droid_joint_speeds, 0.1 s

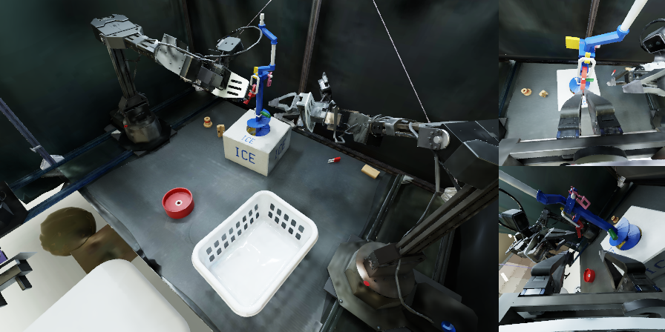R joints -46 -3 36 -75 -57 116, 167 -44 257, -16 98 -12, 49 -3 -87, 60. L joints -3 11 -9 51 89 -99, 141 49 277, 78 -6 -62, 1 -99 11, 0. Camera -345 -354 654, 54 42 -73, 62 -79 0

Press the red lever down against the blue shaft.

[0.00, 0.00, 0.00, 0.00, 0.00, 0.00, 0.00, 0.00, -0.01, 0.01, 0.00, 0.00, 0.01, 1.00]
